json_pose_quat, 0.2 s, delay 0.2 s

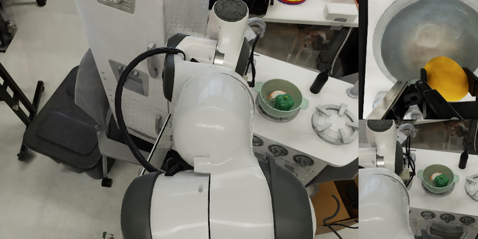R 777 -230 290, 26 -9 -96, 38 93 1, 53. Camera 207 12 1034, 51 -11 -86, -21 -98 0
{"arm": {"position": [0.777, -0.230, 0.290], "rotation": [0.135, 0.191, 0.972, -0.019], "gripper": 0.053}}

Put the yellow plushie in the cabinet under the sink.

{"arm": {"position": [0.675, -0.169, 0.330], "rotation": [0.188, 0.263, 0.944, -0.060], "gripper": 0.012}}
